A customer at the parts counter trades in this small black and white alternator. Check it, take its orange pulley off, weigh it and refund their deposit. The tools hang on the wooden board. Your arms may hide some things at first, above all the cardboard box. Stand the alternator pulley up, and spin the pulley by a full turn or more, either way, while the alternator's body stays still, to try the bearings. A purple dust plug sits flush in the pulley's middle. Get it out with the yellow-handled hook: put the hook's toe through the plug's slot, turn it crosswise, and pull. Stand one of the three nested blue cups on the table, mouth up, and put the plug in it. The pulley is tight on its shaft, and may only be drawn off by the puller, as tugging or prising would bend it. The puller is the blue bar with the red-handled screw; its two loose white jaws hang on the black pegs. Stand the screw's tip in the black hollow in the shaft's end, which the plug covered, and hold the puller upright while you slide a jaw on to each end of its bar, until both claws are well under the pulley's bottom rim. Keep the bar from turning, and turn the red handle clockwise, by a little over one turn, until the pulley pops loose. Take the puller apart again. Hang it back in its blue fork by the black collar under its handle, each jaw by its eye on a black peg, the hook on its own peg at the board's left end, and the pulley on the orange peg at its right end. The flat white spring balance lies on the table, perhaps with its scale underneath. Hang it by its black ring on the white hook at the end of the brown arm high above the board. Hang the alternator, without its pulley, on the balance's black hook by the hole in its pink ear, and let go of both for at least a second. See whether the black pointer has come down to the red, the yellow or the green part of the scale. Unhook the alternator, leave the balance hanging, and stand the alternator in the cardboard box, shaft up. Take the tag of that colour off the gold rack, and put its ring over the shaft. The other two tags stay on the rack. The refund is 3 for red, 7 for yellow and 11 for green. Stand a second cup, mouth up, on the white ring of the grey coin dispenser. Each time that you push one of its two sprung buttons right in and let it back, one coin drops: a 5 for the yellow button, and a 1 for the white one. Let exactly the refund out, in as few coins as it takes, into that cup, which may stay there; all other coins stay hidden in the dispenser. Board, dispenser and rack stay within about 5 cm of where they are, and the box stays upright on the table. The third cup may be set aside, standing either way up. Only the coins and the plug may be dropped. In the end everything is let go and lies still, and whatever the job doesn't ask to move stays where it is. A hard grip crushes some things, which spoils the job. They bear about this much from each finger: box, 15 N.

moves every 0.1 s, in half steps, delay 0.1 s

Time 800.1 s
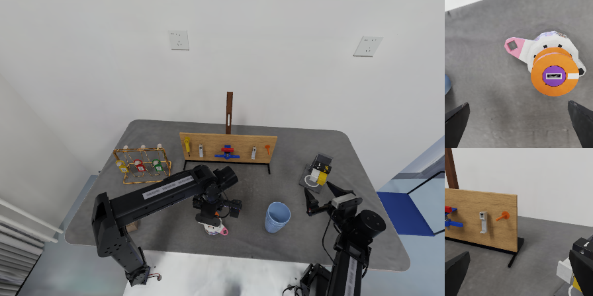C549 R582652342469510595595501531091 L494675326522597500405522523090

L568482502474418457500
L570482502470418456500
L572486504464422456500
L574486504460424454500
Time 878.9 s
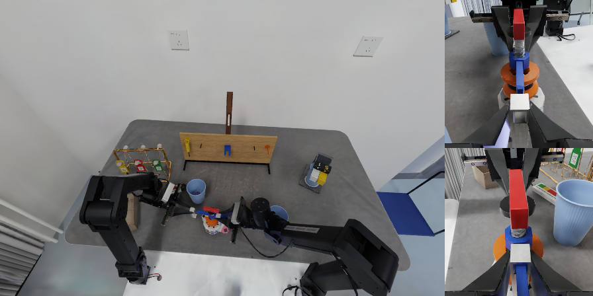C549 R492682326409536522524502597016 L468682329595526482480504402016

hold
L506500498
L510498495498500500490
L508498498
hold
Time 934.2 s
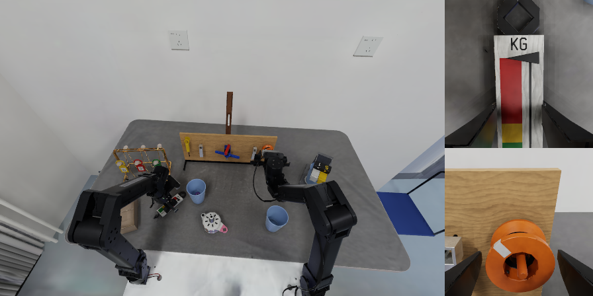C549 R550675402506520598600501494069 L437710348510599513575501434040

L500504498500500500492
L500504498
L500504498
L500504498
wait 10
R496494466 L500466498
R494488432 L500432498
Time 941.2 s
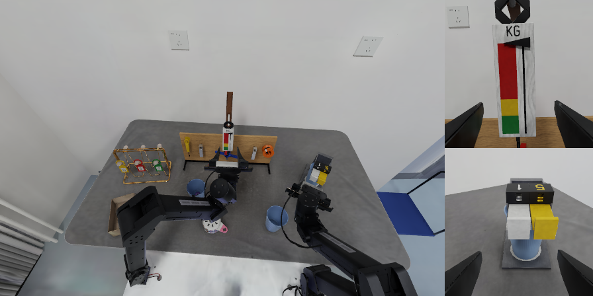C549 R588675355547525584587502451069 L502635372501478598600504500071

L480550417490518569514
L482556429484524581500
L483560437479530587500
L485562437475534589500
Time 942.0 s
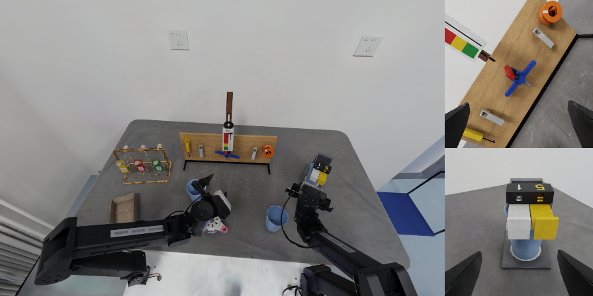C549 R588675355547525584587502451069 L494657344537526589547577458090

L473564445454542575500
L473564447450542573500
L477568451443542567500
L478570453437542563500
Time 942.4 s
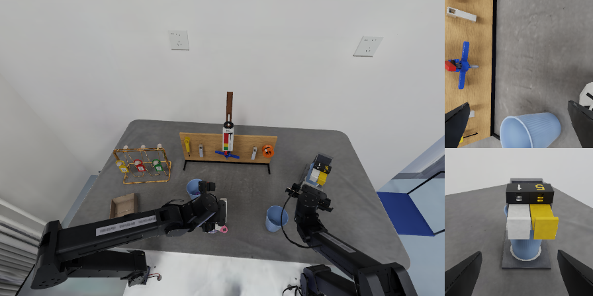C549 R588675355547525584587502451069 L489670335534568565495571429090

L486572457433540558500
L490572460433538552500
L496566466438532539500
L499556472446526531500
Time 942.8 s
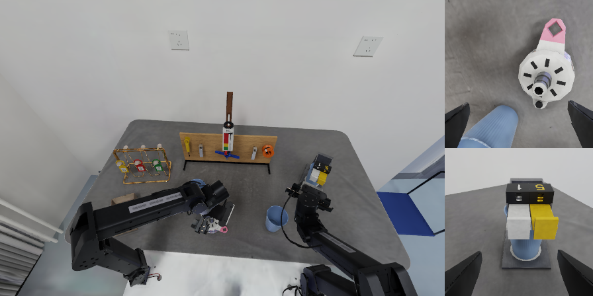C549 R588675355547525584587502451069 L485683328514596525458528414090

L503536480461516518500
L503522486473510511500
L503506490486504505500
L502500492492502500500
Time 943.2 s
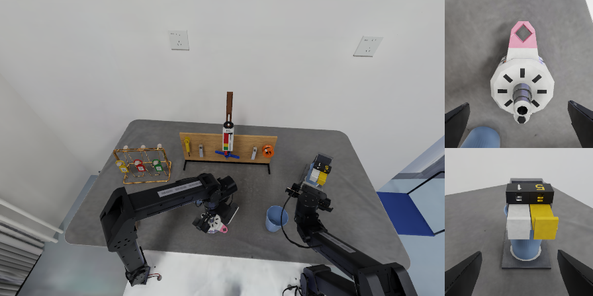C549 R588675355547525584587502451069 L485690326502600503448504415090

L502494492
L504496494
L504496494
L504496494
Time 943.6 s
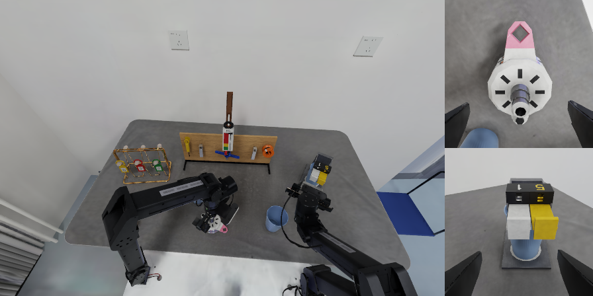C549 R588675355547525584587502451069 L485691325501600501447502415090

L502496496
hold
hold
hold
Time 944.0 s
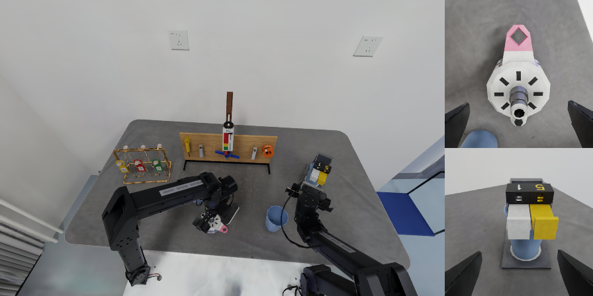C549 R588675355547525584587502451069 L486690325502600500447501415090

hold
L498518502
L496538504
L496548504502502500500
L500548506
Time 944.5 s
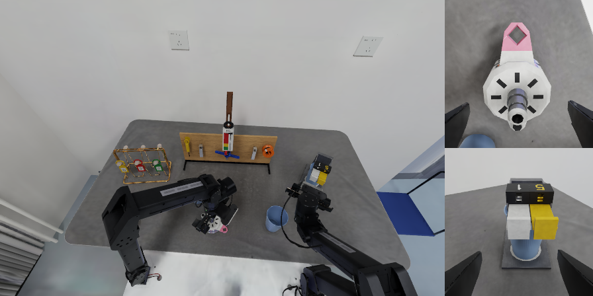C549 R588675355547525584587502451069 L485694325502600499447501415090

L502544506
L500542506
L500542504
L500542504
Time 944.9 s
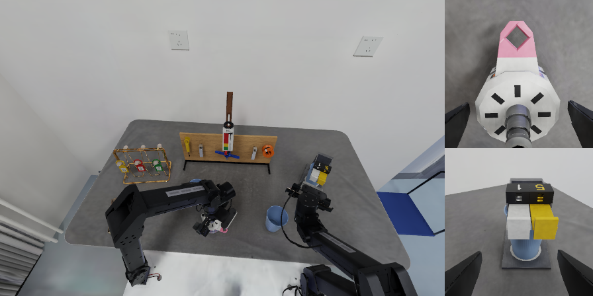C549 R588675355547525584587502451069 L485701325502600500446501416090

L502526504502500500472
L502512504502500500472
L500504504500500500484
L498504502500500500490
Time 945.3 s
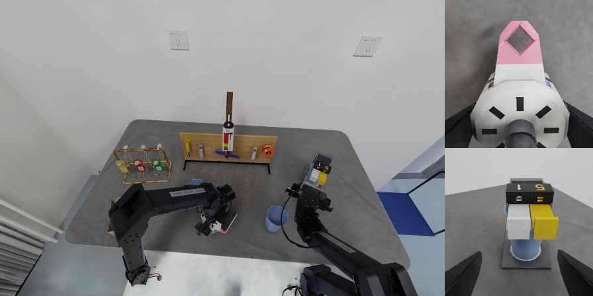C549 R588675355547525584587502451069 L485706325503600500446501416074

L500504502500500500489
L500504502500500500489
L498504500
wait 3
L498472500
L498440500
L505416516518486493490
L514408529537472484490
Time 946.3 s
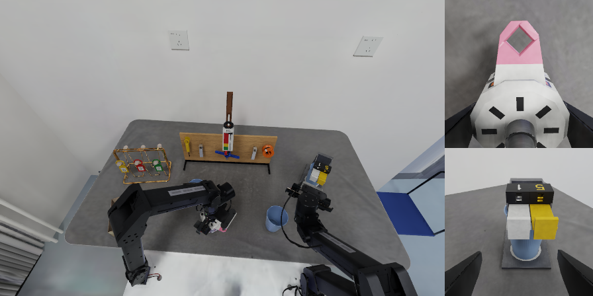C549 R588675355547525584587502451069 L484701325502600500447501415074

L518426543549458477490
L521444553552450469490
L523452557554446463490
L527448561554444457490
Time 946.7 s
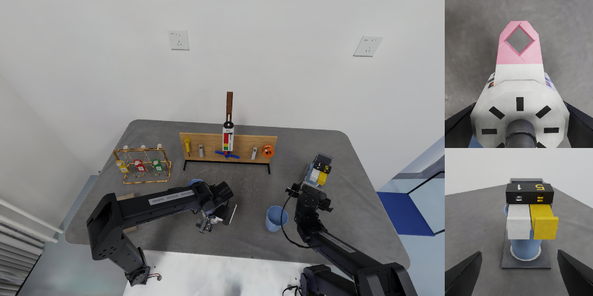C549 R588675355547525584587502451069 L486692330510597522464524410074

L529442563554444451490
L529440565551444445490
L529436565549444441490
L529432565549446437490
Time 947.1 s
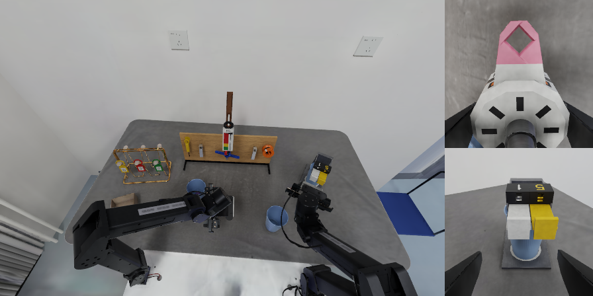C549 R588675355547525584587502451069 L490688339519582555505555416074

L529428563547446433490
L527424563546446429490
L525420563544446426490
L523420561542446424490
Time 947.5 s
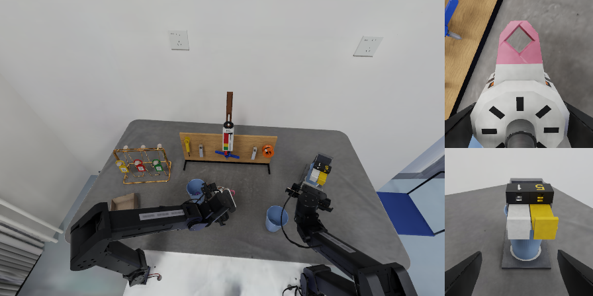C549 R588675355547525584587502451069 L495683348524560576545562436074

L519420557540448422490
L519420553538450418490
L515418551536452416490
L513418549536454414490
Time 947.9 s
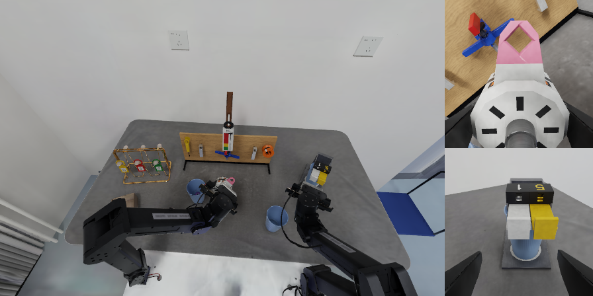C549 R588675355547525584587502451069 L498678356521540589576550459074

L509420556534456414490
L509424562532458414490
L505430566523470437490
L499440566516482459490
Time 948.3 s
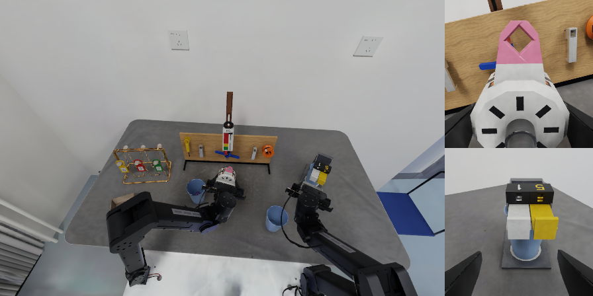C549 R588675355547525584587502451069 L502671367511518598598515486074

L498452542513490475490
L501460518511494481490
L504460504509496485490
L502458504509496485490
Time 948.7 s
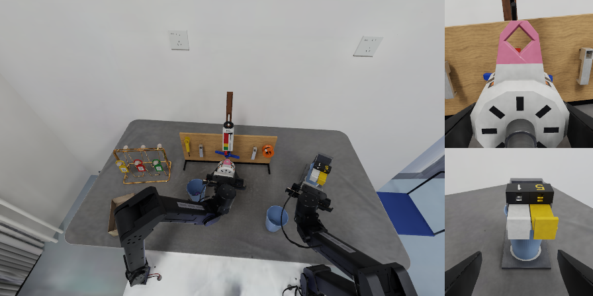C549 R588675355547525584587502451069 L501669374508515599599507491074

L502460504509494485490
L500460504509494485490
L498466504507494488490
L496478502506496492490
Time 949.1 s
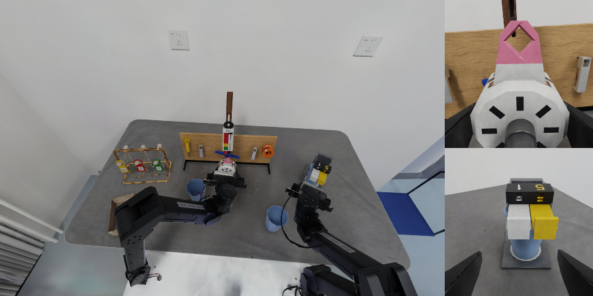C549 R588675355547525584587502451069 L501666374507512599600504492074

L498488500502498494490
L500494500
hold
hold
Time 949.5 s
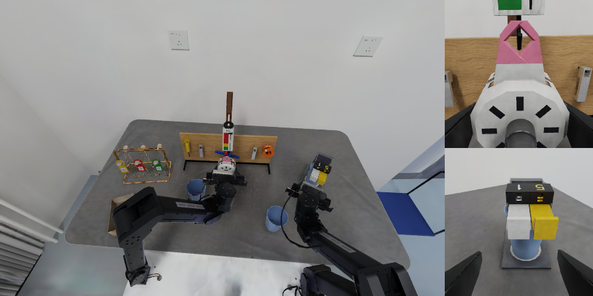C549 R588675355547525584587502451069 L501664374506510599600501493074

hold
hold
hold
hold
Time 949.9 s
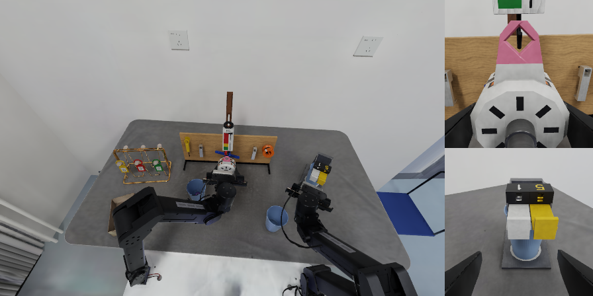C549 R588675355547525584587502451069 L501664374506511599600501494074

L501500512502496500490
L503498522502490500490
L501502528500492500490
L497510528498494502490
L499520524
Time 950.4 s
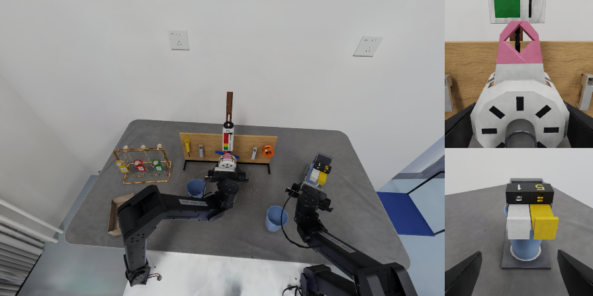C549 R588675355547525584587502451069 L502663378502510600600500498074

L501524520
L503526516
L503524516
L505528512
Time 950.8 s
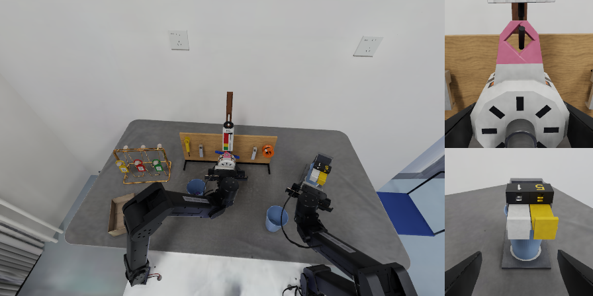C549 R588675355547525584587502451069 L501666381501511599600501499074

L504532508
L504536506
L500540504
L500548502
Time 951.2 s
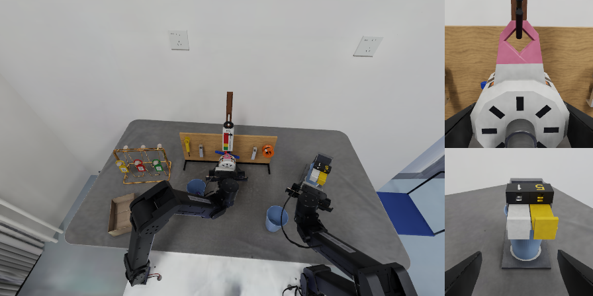C549 R588675355547525584587502451069 L502670383501509600600499499074

L500552500
L500554500496502506490
L498556498496502506490
L498546498496502508490
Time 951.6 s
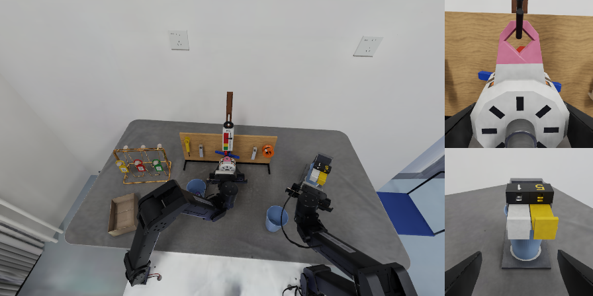C549 R588675355547525584587502451069 L502675383501508600600496499074

L496536498495502510490
L496528498495502510490
L496528498495502510490
L498528496495502510490
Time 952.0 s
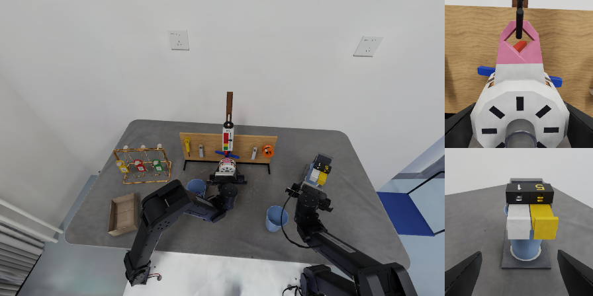C549 R588675355547525584587502451069 L502677383501507600600496499074

L498528496492502508490
L498524498494502508490
L498518498496502506490
L500512498
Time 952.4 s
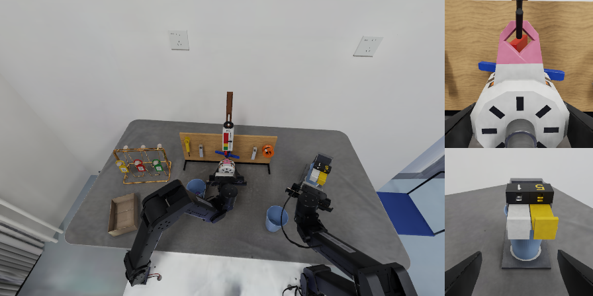C549 R588675355547525584587502451069 L502679383501509600600499499074

L500506500
hold
hold
hold
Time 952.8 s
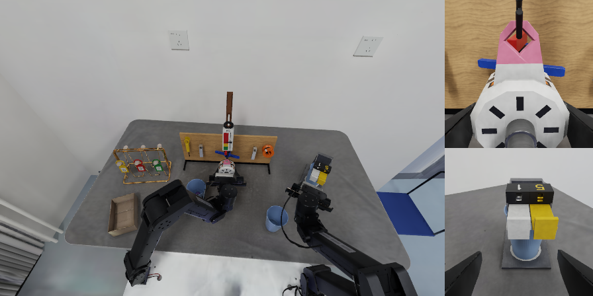C549 R588675355547525584587502451069 L502680383501509600600500499074

hold
L500502500498500500518
L500500500500500500518
L500500500500500500513
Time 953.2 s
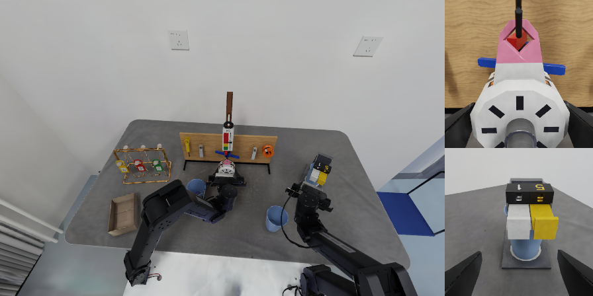C549 R588675355547525584587502451069 L501681383501510599600501499083

hold
hold
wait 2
L499498484
L500496466
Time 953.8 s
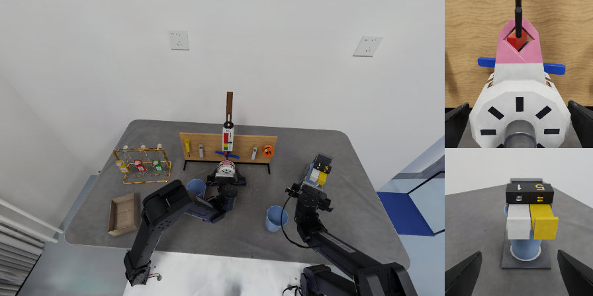C549 R588675355547525584587502451069 L502681383501510599600501499090

L500492456
L498488456
L496490458
L496490456
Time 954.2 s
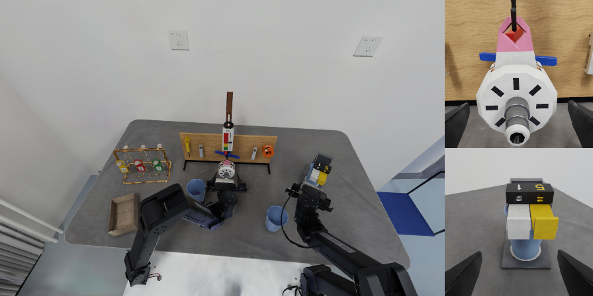C549 R588675355547525584587502451069 L502680375503510599600502497090

L495492472
L495496490
L496498500
L496496500
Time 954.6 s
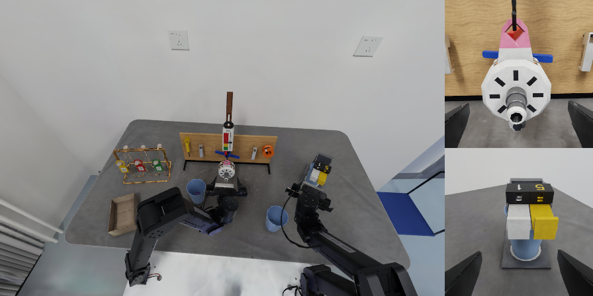C549 R588675355547525584587502451069 L502679371503510599600501497090

L496498500
L496498500
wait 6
L500500508499504526500
L501500518501508554500
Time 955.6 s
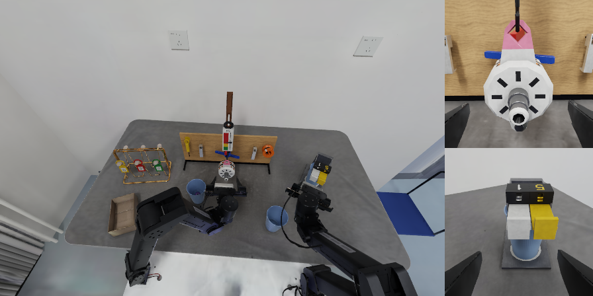C549 R588675355547525584587502451069 L501679371502510600600500498090

L503502524502510574500
L505504524502512580500
L506510530501510558500
L508508536500508534500
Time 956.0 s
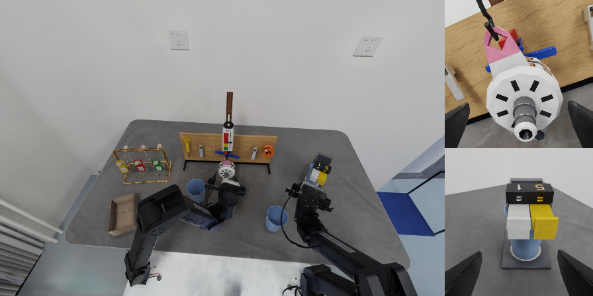C549 R588675355547525584587502451069 L501680375502509600591541495090

L508508540501506514500
L508508542500504506500
L509508526500504504472
L508504508498504502472
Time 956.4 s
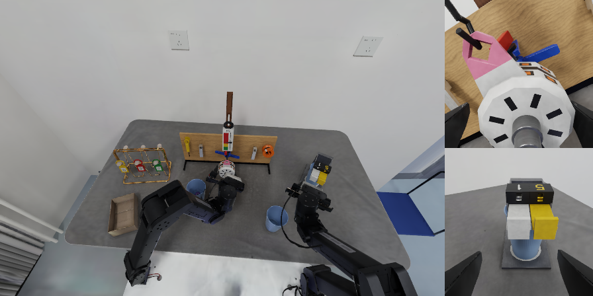C549 R588675355547525584587502451069 L501681382502509600587549493085

L506504500498502502484
L504502500500502502489
L506500500500502500489
L506500500500502500489
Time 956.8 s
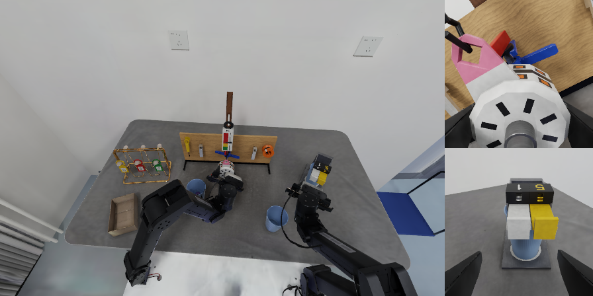C549 R588675355547525584587502451069 L501682383503510599586550493074

L504502500
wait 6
L500486500
L500470500500498500490
L500458500
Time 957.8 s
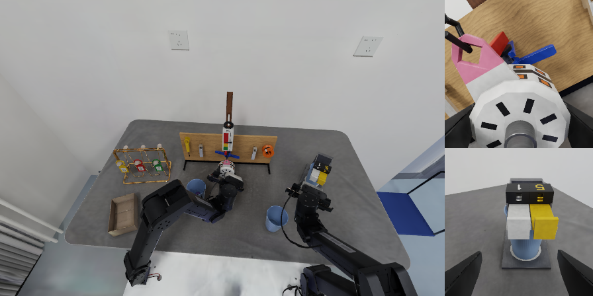C549 R588675355547525584587502451069 L502681383503510599586551492074

L498452500
L496450502502494496490
L496446502504494494490
L496444502504494494490
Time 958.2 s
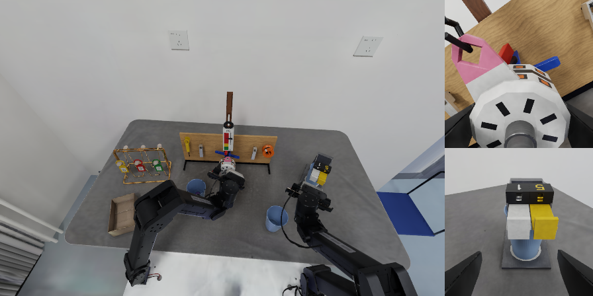C549 R588675355547525584587502451069 L502676383503512599584553491074

L496440502506494492490
L494450504506494492490
L494460504507494490490
L494460502507494490490
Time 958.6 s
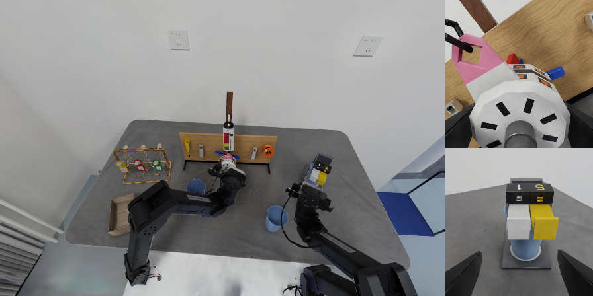C549 R588675355547525584587502451069 L502672383503514599584554490074

L494454500507494490490
L494450496507494490490
L496448492509494489490
L493448490509494487490
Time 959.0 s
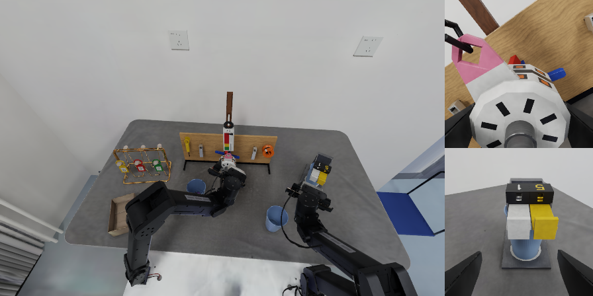C549 R588675355547525584587502451069 L502670382503514599583555490074

L493448488509494487490
L491454482507492490490
L491462474507492490490
L490468466507494490490
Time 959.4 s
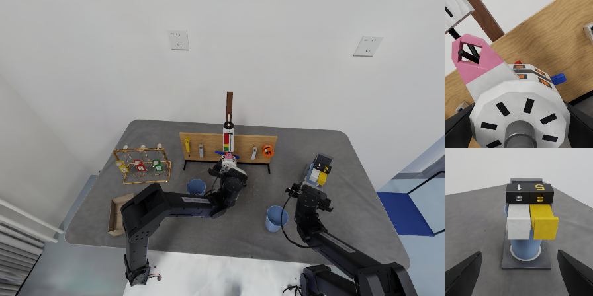C549 R588675355547525584587502451069 L503667379502513599583555491074

L490468464507494490490
L491466478507494488490
L492466494507492488490
L490470503507492488490
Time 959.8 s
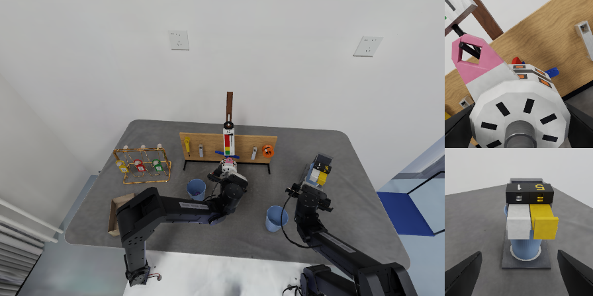C549 R588675355547525584587502451069 L503666373503513599583555490074

L490470505507492490490
L490470505507494488490
L490470505507494488490
L492472502507494490490
